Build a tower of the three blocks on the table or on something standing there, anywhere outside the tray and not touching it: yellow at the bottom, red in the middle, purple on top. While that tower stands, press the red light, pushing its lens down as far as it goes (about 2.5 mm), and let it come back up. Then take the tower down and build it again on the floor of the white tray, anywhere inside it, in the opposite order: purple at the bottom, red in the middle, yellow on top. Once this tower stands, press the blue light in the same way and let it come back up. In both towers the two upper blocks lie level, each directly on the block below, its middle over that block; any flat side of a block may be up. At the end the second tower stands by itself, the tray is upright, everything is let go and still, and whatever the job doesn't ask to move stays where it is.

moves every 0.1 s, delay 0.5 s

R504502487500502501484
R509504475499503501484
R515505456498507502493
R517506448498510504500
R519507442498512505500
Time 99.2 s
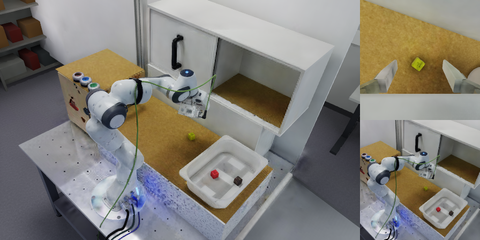C540 R535779588519596519591490459080e430704502

R520507443497512505500
R519507445496513506500
R521507446496515506500
R522508445497515506500
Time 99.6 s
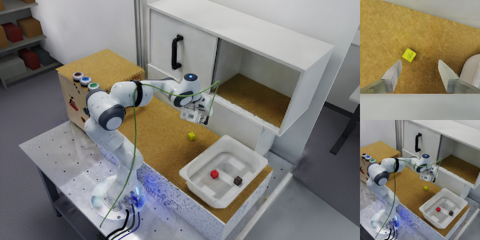C540 R540781572517597515586493449064e429704501

R521508444497515506500
R520507444497514506500
R521506445496512506500
R519508451497510505500
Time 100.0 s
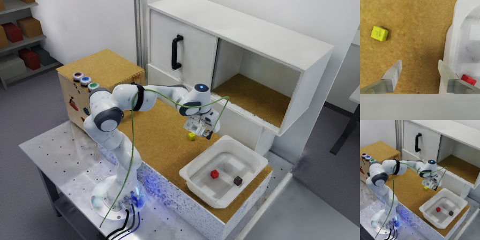C540 R549784547511599508573497432064e430703502

R518509455498508504500
R512511470499505502500
R507511482
R503506496
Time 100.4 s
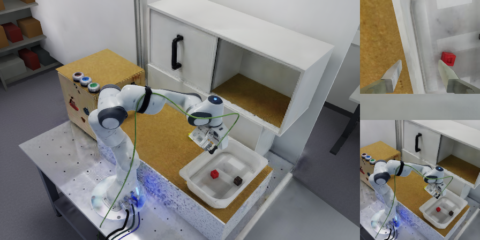C540 R557788522503600502557500418064e438702505

R502502499
hold
hold
hold
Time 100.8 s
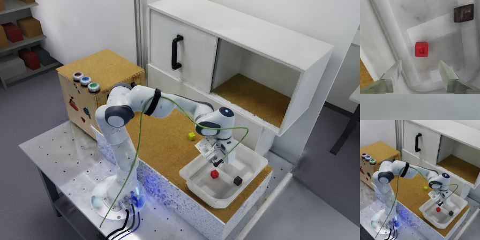C540 R562792508500600500550500413064e445702507

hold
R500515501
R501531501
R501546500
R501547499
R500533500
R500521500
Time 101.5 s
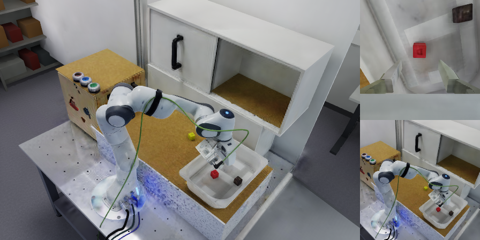C540 R562794508500600500550500413064e447702508

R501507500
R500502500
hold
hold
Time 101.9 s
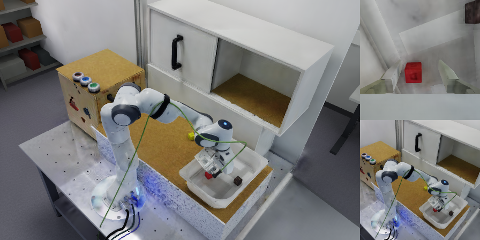C540 R562813508500600500550500413064e452702510

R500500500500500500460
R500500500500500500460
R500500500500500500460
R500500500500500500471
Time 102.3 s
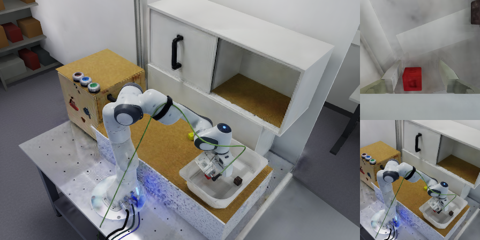C540 R562815508500600500550500413064e454702511

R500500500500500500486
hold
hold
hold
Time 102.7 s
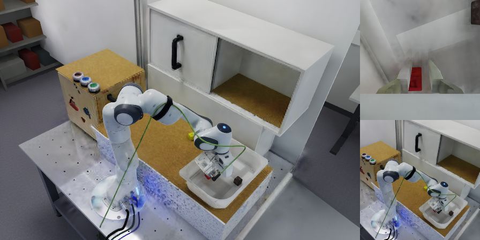C540 R562815508500600500550500413014e454702511

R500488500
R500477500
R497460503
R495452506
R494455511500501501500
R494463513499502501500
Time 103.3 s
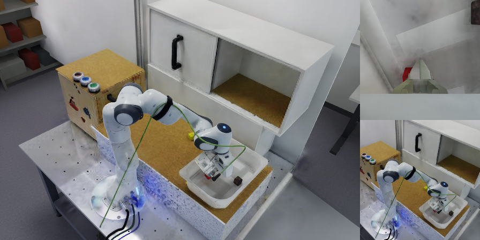C540 R563814508500600500550500413000e453702510

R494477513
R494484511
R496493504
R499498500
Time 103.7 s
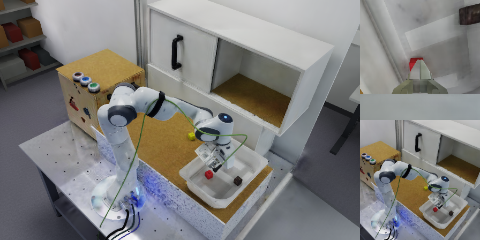C540 R562795511500600501550501413000e447702508

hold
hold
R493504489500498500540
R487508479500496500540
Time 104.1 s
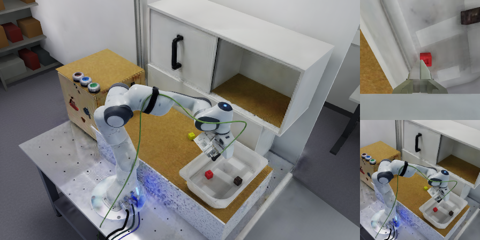C540 R560788515500600500549500413000e443702507

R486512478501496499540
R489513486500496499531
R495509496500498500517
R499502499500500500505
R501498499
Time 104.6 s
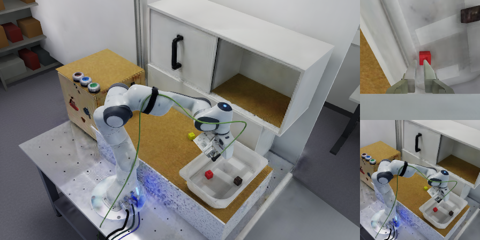C540 R557790511499600500551501414032e441702506

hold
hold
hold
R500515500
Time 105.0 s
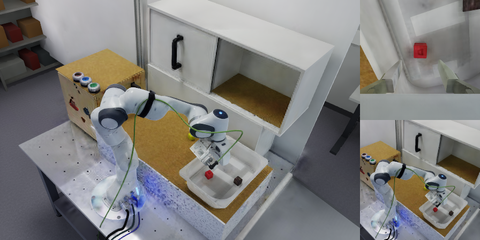C540 R555793507500600500554500416063e439702505

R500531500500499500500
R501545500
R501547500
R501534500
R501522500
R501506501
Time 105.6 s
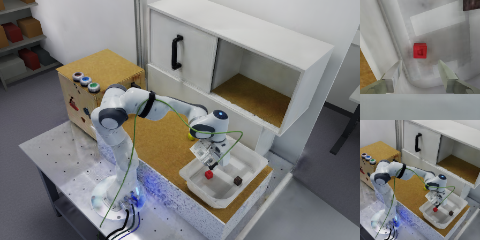C540 R554799507499600500554501416063e441702505

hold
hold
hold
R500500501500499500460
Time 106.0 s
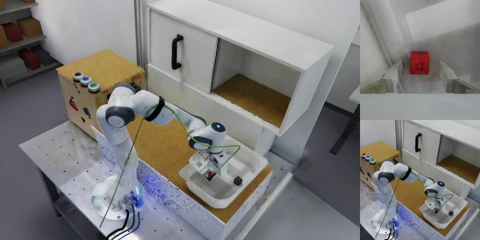C540 R555814507499600500554500416063e446702507

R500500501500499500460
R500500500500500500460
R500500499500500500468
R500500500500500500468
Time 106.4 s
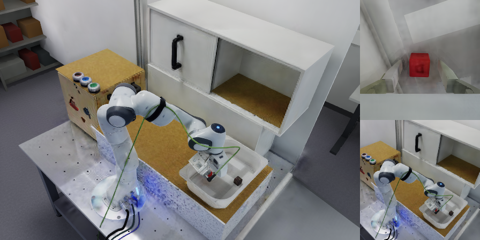C540 R555814507499600500554500416063e447702507

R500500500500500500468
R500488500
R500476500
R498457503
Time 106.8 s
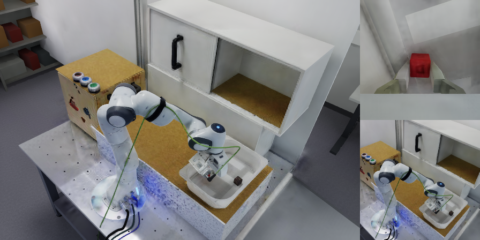C540 R555814507499600500555500416032e447702507

R497448506500502500490
R495451511
R494460514499502501490
R495475514
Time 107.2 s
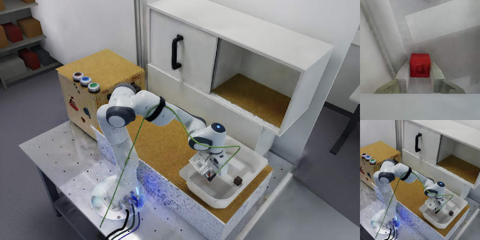C540 R555810507500600500555501416032e445702507

R497483512
R498493505
R498498501
hold
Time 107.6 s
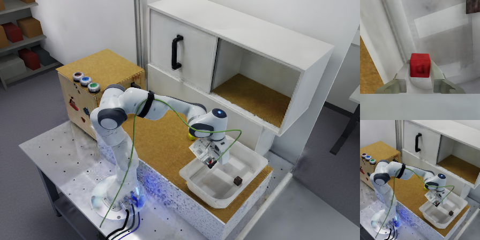C540 R553790511500600501553501415032e437702504

hold
R496496511
R493492523500501500490
R487493543500502500490
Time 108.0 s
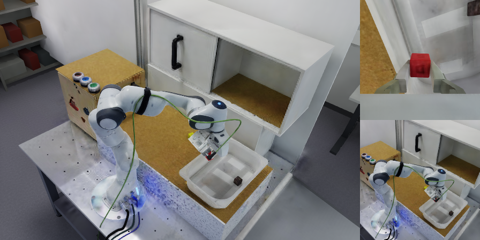C540 R553786515499600500553500415032e435702504

R483498553500503500490
R482503559500503500490
R483504559500503499490
R484505558500504499490
R483506558500504500490
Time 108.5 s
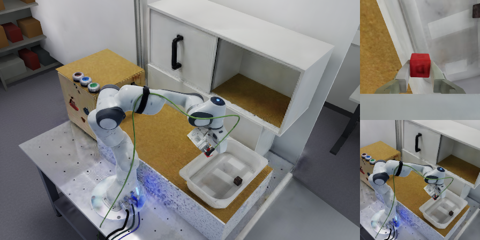C540 R550783524499600500552501414032e434702505

R483508558500503500490
R485511558500503500490
R487516552500503500490
R489519545
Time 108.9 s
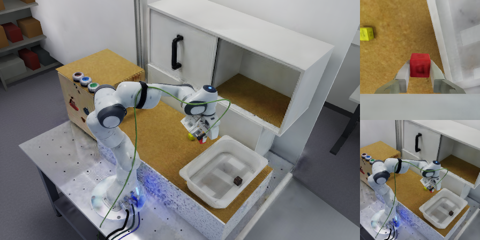C540 R543785549500600500547500412032e433702506

R495519527500502500490
R497519515
R500510503
R500503501
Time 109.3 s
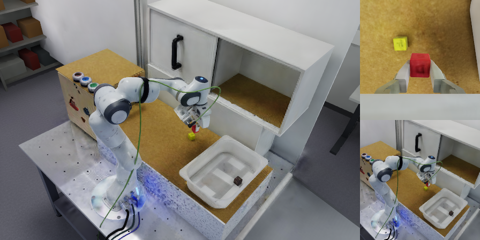C540 R535790574500600500544500410032e436702510

hold
hold
hold
hold
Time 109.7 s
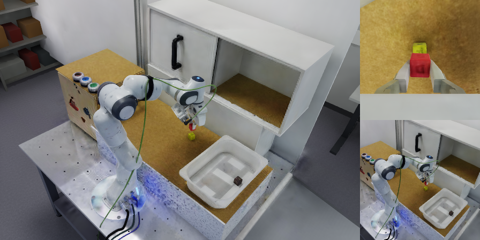C540 R533797581499600500542500409032e440701514

R500511500500496500490
R500521500500492500490
R502525501500494500490
R502520501
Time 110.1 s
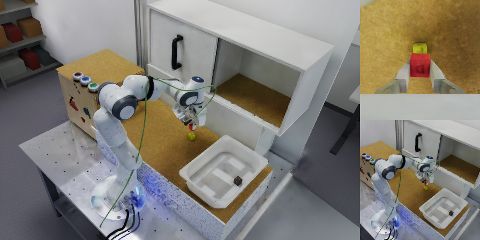C540 R533796581500600500542501409032e440701514

R502512501
R501510500
R501506500
R501502500
hold
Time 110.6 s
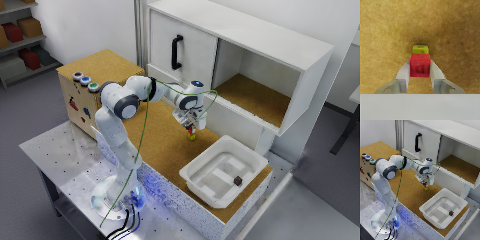C540 R533805581499600500549501413032e442701515

hold
R501500500500499500514
R501500500500499500514
R501485500500500499511
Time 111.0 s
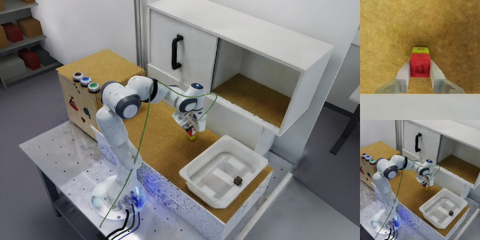C540 R533807581499600500549501413032e443701516

R501471499
R508459487499499500500
R516461475
R530471459500498501500
R535479452500496501500
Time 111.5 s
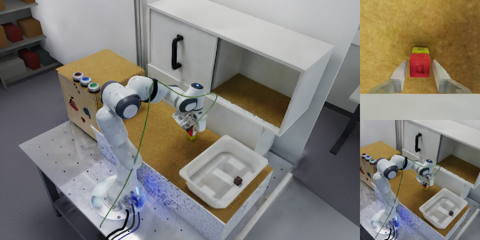C540 R534806581500600501549501413045e442701515

R538488447500496500500
R539493448500497500500
R539498449499496500500
R539499448499496500500
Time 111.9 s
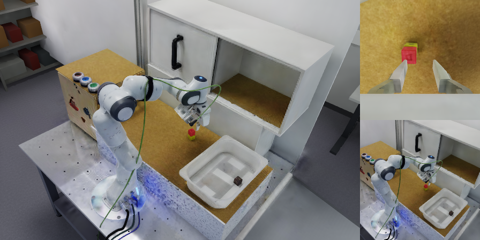C540 R540789572500600500551500414045e440701512

R539499448500496501500
R539500447500496501500
R540502448500496501500
R539503449500496500500
